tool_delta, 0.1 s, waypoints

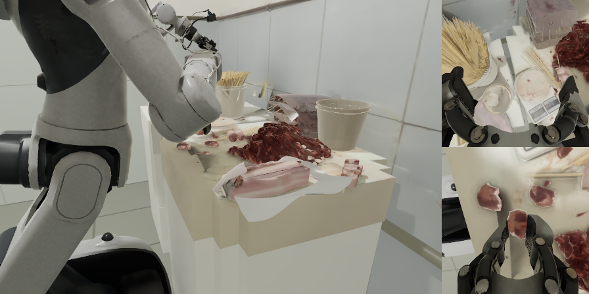R -76 280 938, -10 89 45, 97 -1 24, 25. L -22 25 1262, 80 59 10, 11 2 -99, 121. Camera 355, 0 34 94, 100 0 0

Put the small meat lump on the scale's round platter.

R537514514497502504475
